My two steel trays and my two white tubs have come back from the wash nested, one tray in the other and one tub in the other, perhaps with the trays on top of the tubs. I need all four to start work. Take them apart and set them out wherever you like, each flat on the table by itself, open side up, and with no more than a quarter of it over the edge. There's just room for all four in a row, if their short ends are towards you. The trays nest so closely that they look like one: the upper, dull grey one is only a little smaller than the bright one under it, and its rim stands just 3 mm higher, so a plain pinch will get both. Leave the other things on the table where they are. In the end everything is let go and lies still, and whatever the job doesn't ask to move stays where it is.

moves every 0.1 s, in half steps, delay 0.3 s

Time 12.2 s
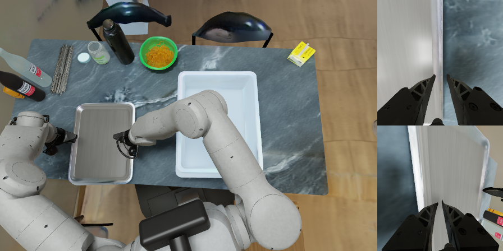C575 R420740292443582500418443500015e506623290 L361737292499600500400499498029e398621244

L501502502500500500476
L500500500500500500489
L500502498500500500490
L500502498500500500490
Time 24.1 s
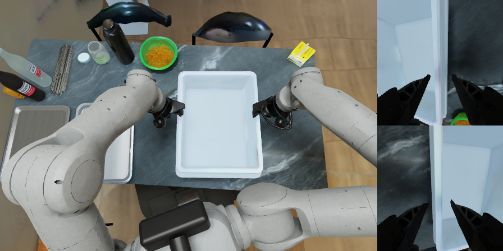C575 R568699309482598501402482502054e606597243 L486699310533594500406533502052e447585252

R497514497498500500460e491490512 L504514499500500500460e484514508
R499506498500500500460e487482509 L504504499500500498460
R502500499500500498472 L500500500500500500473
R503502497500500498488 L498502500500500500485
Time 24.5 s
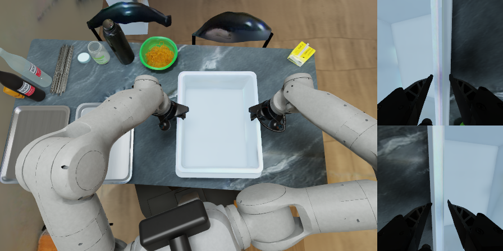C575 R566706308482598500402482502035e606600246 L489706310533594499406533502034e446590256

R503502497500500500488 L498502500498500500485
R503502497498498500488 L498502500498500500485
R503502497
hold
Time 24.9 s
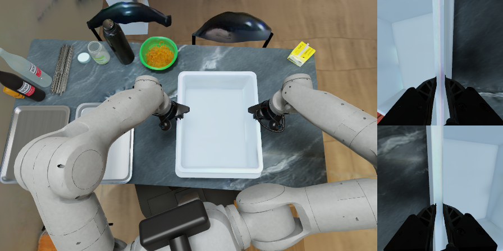C575 R566706309482598501402482502013e605598247 L490706310534594500406534502016e444591256

hold
hold
hold
hold
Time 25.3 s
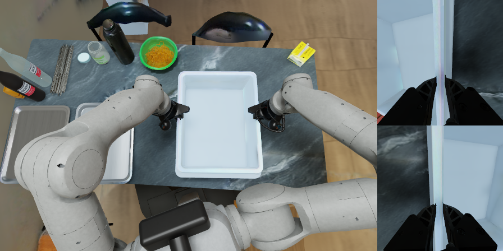C575 R566706309482598500402482502013e605598247 L490706310534594499406534502016e445591256

R511498499 L507500498
R519496499 L515496498
R550496496 L547496495
R577494498e493478478 L571494497
R601494500501504496490e493478478 L596494497e522516512
R612494499501504494490 L606494497502500499490e517524515
R617496500 L614496496501500494490
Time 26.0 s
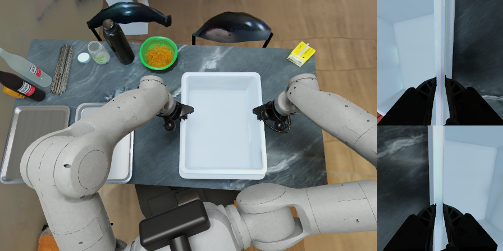C575 R572706307482598499402482500013e605598245 L496706309535594498406535501016e447592257

R619496501e498492491 L614496496
R617498502503502497490e490486508 L612496497503500497490e533538518
R620498497501502494490 L615496494e523550522
R606496497501502494490 L601494492
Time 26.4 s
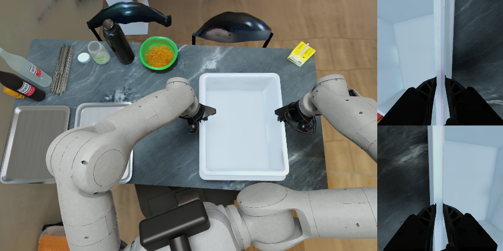C575 R593705306483599499401483501013e606597241 L517705307535594499406535501016e454596259

R591494500e485488527 L588492495
R559480504e474470531 L553478501e506526510
R539464501 L533464500e483518510
R515436506 L512436503
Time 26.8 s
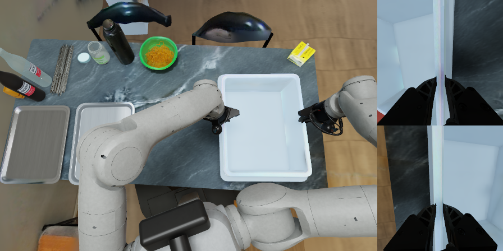C575 R613705305484599500401484501013e605595242 L537705306536593499407536501016e461603262

R504414509e449440508 L501414504
R497400512e435430513 L494396509
R497400505 L490392506e466468489
R499426506 L495416505e468482494
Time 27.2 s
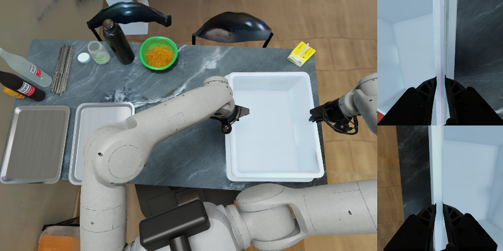C575 R618697304484599499401484502013e599589245 L542697305536593499407536501016e460605263

R502448509e454468518 L499440506
R505474505e466478520 L501470504
R507488504 L501482504
R505498503 L501490502
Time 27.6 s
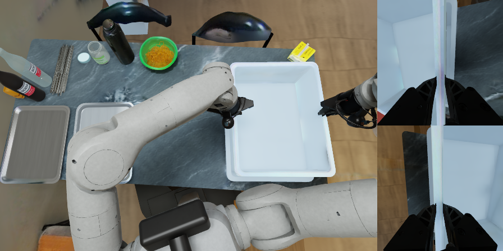C575 R617680305484599500401484502013e590579246 L541681305536593499407536501016e456599261

R505496503 L501490502
R505496503 L500492502
R505496503 L500492502
R505496505 L501492502
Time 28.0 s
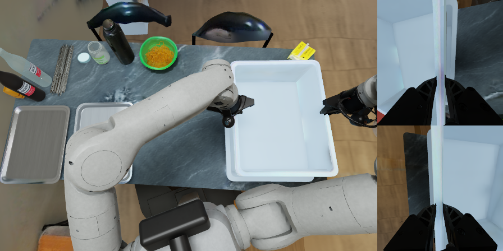C575 R617678305485599500401485502013e586576248 L541679305536593499407536501016e455598261

R505496505 L501490504
R505496505 L501492502
R505496505 L500492502
R505496505 L500492502
R505496505 L499492504
R505496505 L501490504
R489496503 L485492502
R474496504 L470492503
R439496505e453470507 L435490502
R412496505502498500490e436462509 L407490502
R383496500 L379490499500498502490
R369498498500496502490 L365492497
R360498500 L356492499501498504490
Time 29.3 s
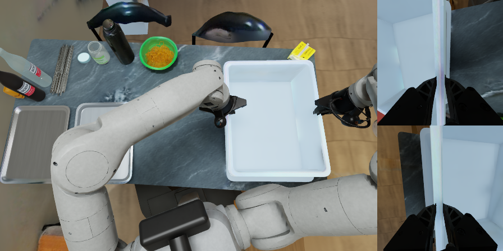C575 R608678305485599500401485502013e580573248 L532679305536593499407536501016e447596259

R360498500501496502490e406470503 L356494499
R362498499e398474503 L358494500501498504490e395512457
R363500497500496502490 L358494500e398522454
R365502497 L358496498
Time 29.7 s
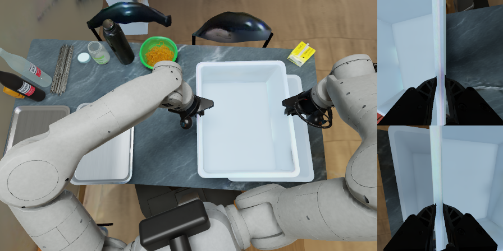C575 R582678305483599500401483502013e566566247 L506679304534594499406534501016e428594253

R365502497 L358498498501498502490
R373512497501496502490 L366510500501498504490
R381524497e430506501 L374520500
R399544500 L393542500501496504490
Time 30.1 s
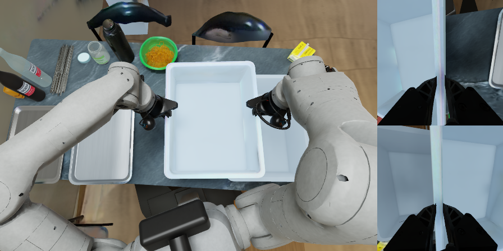C575 R553678304481598500402481501013e547562248 L477678304532595499405533501015e410597244

R411558501500498502490 L405558501500496506490
R437574497 L432576500e465564493
R455584497e489526561 L449586500499498504490e473564500
R476590496e509530572 L469592499
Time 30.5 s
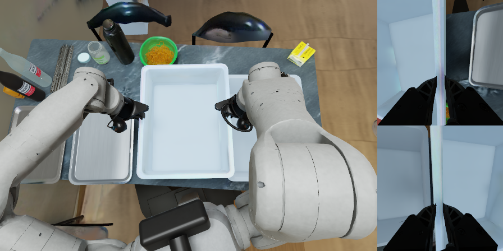C575 R531684304480598500402480500013e532564250 L455684304530596501404530501015e398603237

R487592495 L482592500
R495582497 L489582501
R497572497 L491572502e508518518
R498550500e516528545 L492550506e514496518
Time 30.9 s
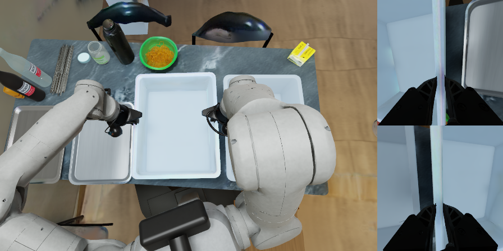C575 R523701304480598500402480500013e528570262 L447701303528596500404528501015e394614237

R496534499e519518532 L489532503
R495518505 L489512510
R497512503 L490508506
R497504503501500502519 L492504506501500502517e517470513
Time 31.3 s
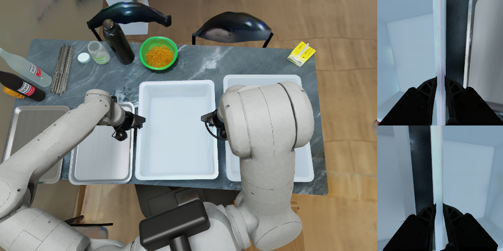C575 R523714303480598499402480500013e528577272 L447715303529596499404529500014e395618240

R497502503501500502519 L492502506501500502517e521462514
R495500503501500502515 L491500504501502504514
R491500502 L500492508
R491498502 L500494506
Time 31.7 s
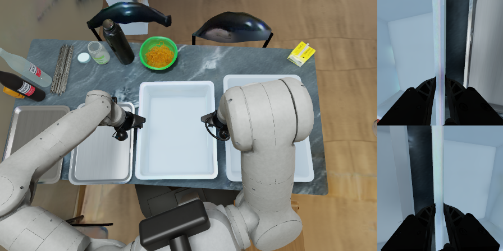C575 R523716304480598499402480500022e529578275 L446717303528596500404528500023e396617241

R491498502 L500494506
R494498500 L501494504
R496498501 L501496502
hold
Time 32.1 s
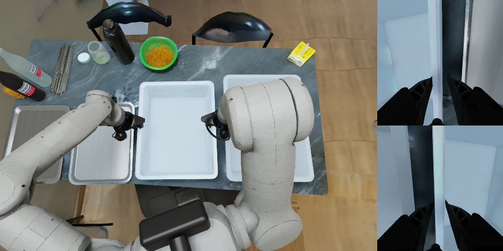C575 R523716304480598499402480500030e529578275 L445717303527596500404527500031e397615242

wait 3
R502490500 L498488500
R504478499 L494478500
R512452501500500500506 L485454500500498500505
R516434502500500500506 L480436499500498500505e505448481
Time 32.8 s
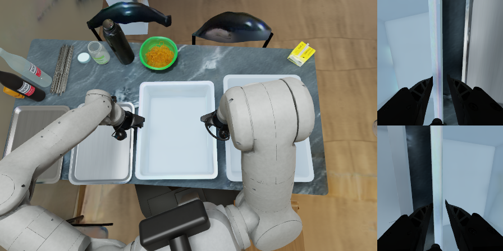C575 R522716304479598500402479500030e530577274 L445716304527596500404527500031e397614241

R517424506502500499507 L475426502502500500507e508442477
R517424504e538458437 L475424502
R513444505e538470454 L483444502
R507462504 L485462502
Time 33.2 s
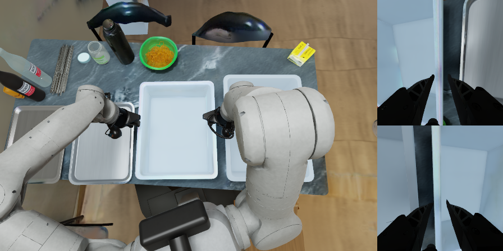C575 R524706303478598499402478500037e532572267 L443706303528596500404528500036e397608239

R506482500 L490484498
R504494501 L494496500
L496502499
L497502497
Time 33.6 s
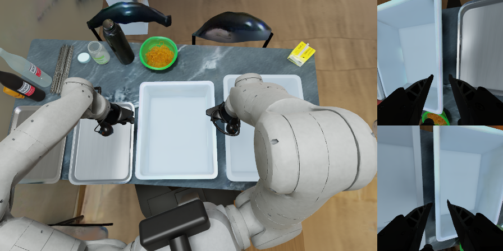C575 R526696304479598500402479499039e537567259 L440696304528596500404528501039e398602235

L497504497
L499504498
Le505494503
hold
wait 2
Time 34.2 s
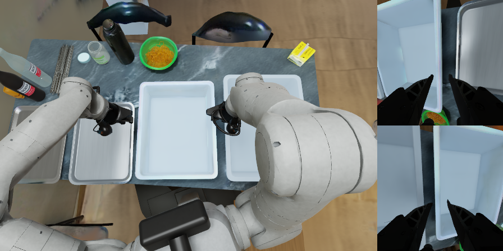C575 R526695304479598500402479499039e537566258 L440696304528596500404528500039e398601235

hold
hold
hold
hold
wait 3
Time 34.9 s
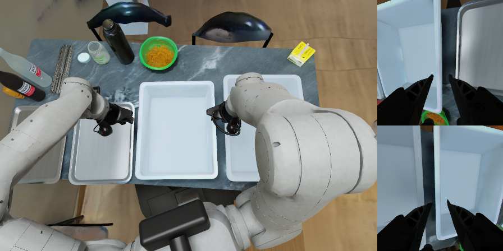C575 R527695304479598500402479499039e537566258 L440696303528596500404528500039e398601235

hold
hold
hold
hold
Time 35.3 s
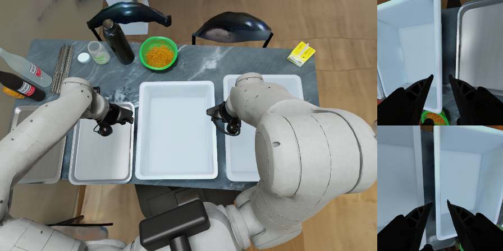C575 R527695304479598500402479499039e537566258 L440696303528596500404528500039e398601235

done
